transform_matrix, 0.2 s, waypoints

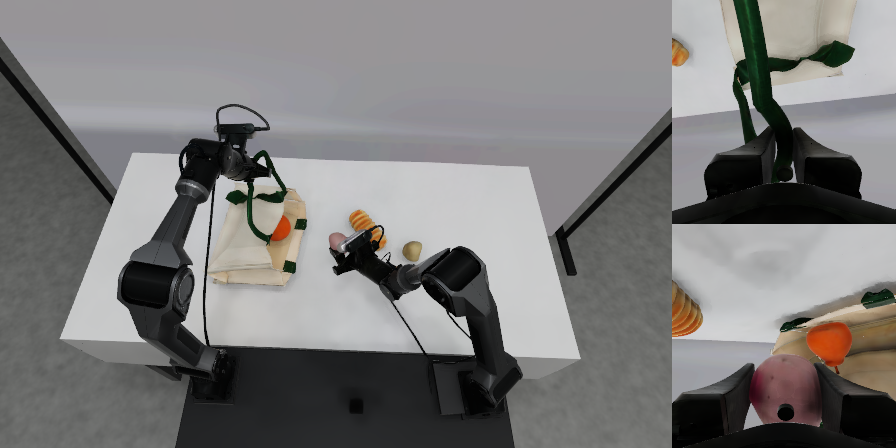R 350 29 105, 65 60 -47, -65 76 8, 48. L 422 257 324, 51 -7 -86, 14 99 0, 14. Camera -178 20 1087, 52 2 -85, 6 -100 1
right matrix: -0.399 -0.650 0.646 0.350 -0.252 0.756 0.604 0.029 -0.881 0.078 -0.466 0.105; gripper: 0.048
left matrix: -0.847 0.143 0.512 0.422 0.124 0.990 -0.072 0.257 -0.517 0.003 -0.856 0.324; gripper: 0.014

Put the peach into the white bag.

right matrix: -0.181 -0.947 0.266 0.330 -0.452 0.320 0.832 0.115 -0.873 0.030 -0.486 0.085; gripper: 0.045
left matrix: -0.849 0.137 0.510 0.421 0.119 0.991 -0.068 0.257 -0.514 0.003 -0.858 0.323; gripper: 0.000
